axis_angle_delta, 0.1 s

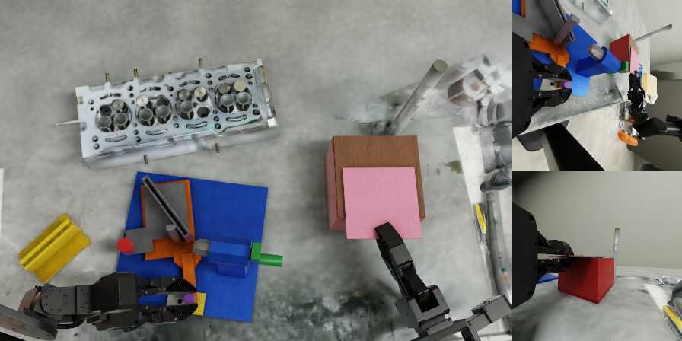R 323 -214 113, 95 30 0, 0 0 -100, 5. L 250 124 61, 2 -77 -64, -100 -3 0, 18. Camera 156 16 993, 32 -3 -95, -9 -100 0

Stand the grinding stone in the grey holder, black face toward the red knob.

right position: 0.0 0.0 0.0; gripper: 0.0
left position: 0.0 0.0 -0.7; rotation: -0.68 -0.35 0.65 0.1; gripper: 0.0
